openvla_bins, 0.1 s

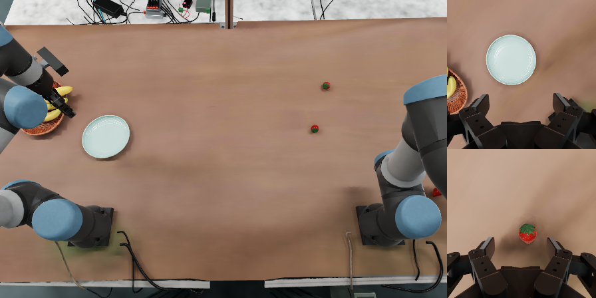R 807 132 964, 1 38 93, 62 72 -30, 70. L -490 -132 816, 2 38 93, 73 62 -27, 85. Camera 1033, -2 -37 -93

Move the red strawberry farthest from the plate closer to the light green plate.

130 132 134 128 128 128 210 128 128 128 128 128 128 255
